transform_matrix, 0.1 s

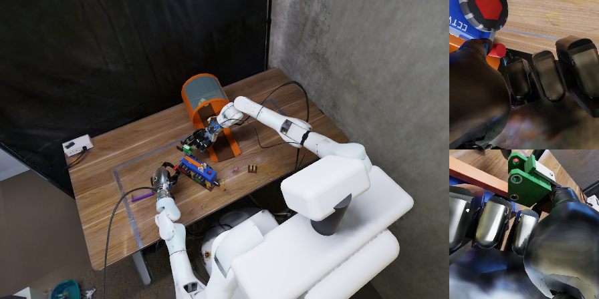R 607 130 173, 22 97 -6, -3 6 100, 20, tips 36 -142 242, 38 -171 241, 32 -137 143, 51 -142 133, 63 -143 118. L 538 220 128, 38 -67 -64, 89 46 4, 14, tips -38 153 232, -39 176 232, -17 148 143, 1 156 132, 19 160 122. Camera -127 333 1249, 48 -28 -83, -50 -86 0
right matrix: -0.974 -0.035 0.224 0.607 0.221 0.065 0.973 0.130 -0.049 0.997 -0.055 0.173; gripper: 0.020; thumb: 0.036 -0.142 0.242; index: 0.038 -0.171 0.241; middle: 0.032 -0.137 0.143; ring: 0.051 -0.142 0.133; little: 0.063 -0.143 0.118
left matrix: -0.273 0.886 0.376 0.538 0.580 0.463 -0.670 0.220 -0.767 0.035 -0.640 0.128; gripper: 0.014; thumb: -0.038 0.153 0.232; index: -0.039 0.176 0.232; middle: -0.017 0.148 0.143; ring: 0.001 0.156 0.132; little: 0.019 0.160 0.122

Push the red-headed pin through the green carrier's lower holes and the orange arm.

right matrix: -0.964 -0.018 0.265 0.613 0.265 0.007 0.964 0.156 -0.019 1.000 -0.002 0.163; gripper: 0.000
left matrix: -0.273 0.885 0.376 0.538 0.581 0.463 -0.669 0.220 -0.767 0.036 -0.640 0.128; gripper: 0.000
